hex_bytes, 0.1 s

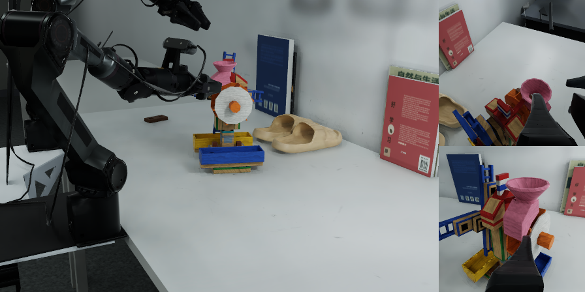R -25 212 1120, 70 17 69, 70 0 -71, 60. L -43 87 1240, 73 47 -50, -57 2 -82, 32. Camera 451, 0 30 95, 100 -1 0

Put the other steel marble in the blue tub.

800800800800800800651800800800800800800A95
